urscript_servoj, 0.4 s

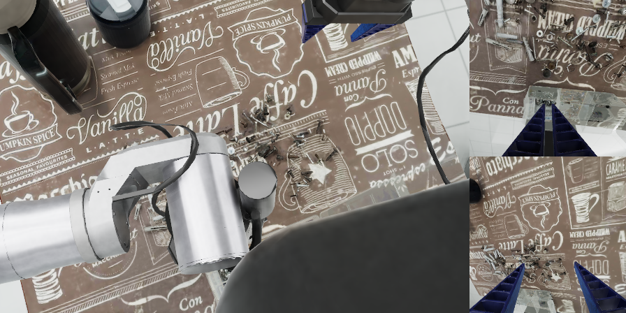R joints -43 -25 3 -88 -46 109 -60, 408 -173 144, 7 29 -95, -12 -95 -30, 72. L joints -55 34 -72 -118 57 91 -17, 181 39 70, -7 -2 -100, 23 -97 0, 11. Camera 142 35 896, 18 -5 -98, -27 -96 0
servoj([-0.7432, -0.4374, 0.0529, -1.5295, -0.8092, 1.9064, -1.0447]) # right
rq_move(77) # right
servoj([-0.9540, 0.5850, -1.2557, -2.0637, 0.9887, 1.5915, -0.2992]) # left
rq_move(227) # left

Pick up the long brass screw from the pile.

servoj([-0.8098, -0.4686, 0.1238, -1.4208, -0.9302, 1.9100, -0.7587]) # right
rq_move(112) # right
servoj([-0.9659, 0.5982, -1.2140, -1.9808, 0.9974, 1.5619, -0.5000]) # left
rq_move(228) # left
